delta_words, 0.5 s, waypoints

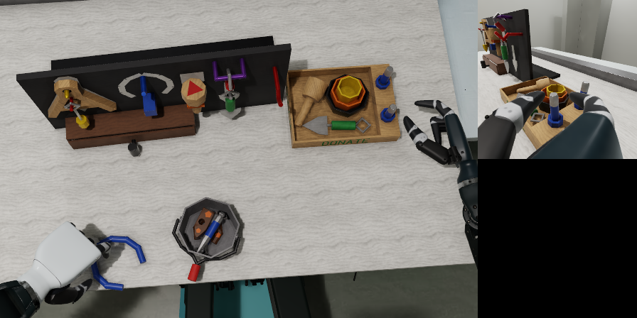R 325 1103 444, -80 1 60, 60 -3 80, 29, tips -6 68 200, 0 114 198, -12 80 139, -35 88 135, -57 99 133. L -256 1149 157, 19 98 -10, 53 -2 85, 43, tips -17 75 181, -7 170 173, 5 111 123, 28 117 119, 51 127 115. Camera 1231, 0 95 30, 100 0 0

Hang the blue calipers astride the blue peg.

R right 0 tipaway 0 open 5t500501500i500499500r500500500 L left 8 down 13 near 11 tipnear 2 ccw 2 tipright 2 close 2
